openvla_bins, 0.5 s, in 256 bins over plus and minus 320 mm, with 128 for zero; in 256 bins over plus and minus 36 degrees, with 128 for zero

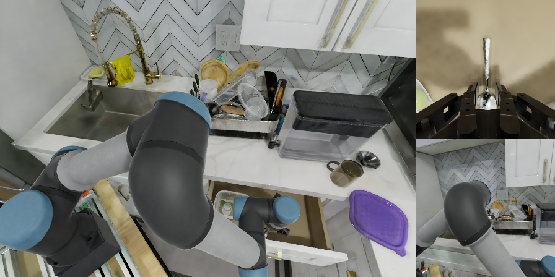R 255 361 805, 8 54 84, 77 50 -40, 27. Camera 678, 0 -63 -77

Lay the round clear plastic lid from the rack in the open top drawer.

127 103 95 128 128 127 81
